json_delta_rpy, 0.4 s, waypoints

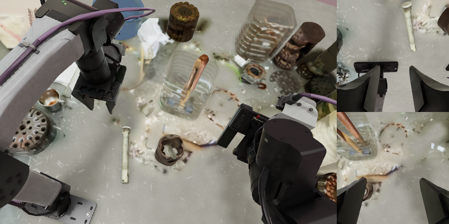R 248 -166 282, 89 -5 -46, -8 -100 -5, 86. L 238 184 204, 9 -8 -99, 7 -99 9, 48. Camera 0 17 709, 49 0 -87, 27 -95 15

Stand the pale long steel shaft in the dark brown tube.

{"right": {"position": {"x": 21.8, "y": -94.5, "z": 24.0}, "rotation": {"roll": -0.7, "pitch": 30.3, "yaw": 4.9}, "grip": 1.00}, "left": {"position": {"x": -20.5, "y": -60.6, "z": -108.9}, "rotation": {"roll": 2.6, "pitch": 21.8, "yaw": 13.6}, "grip": 0.52}}
